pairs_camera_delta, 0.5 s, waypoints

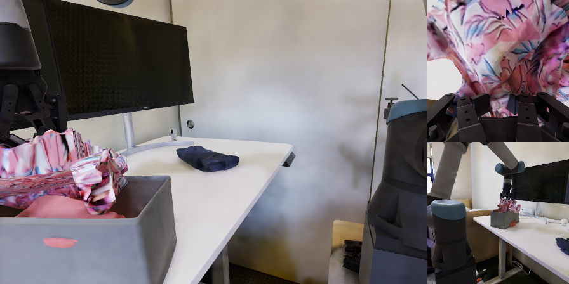R -245 13 339, 18 97 18, 32 -23 92, 0. Camera 284, -5 -97 -23

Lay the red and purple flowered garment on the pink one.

position x=+0 y=+4 z=+4 grip=-1
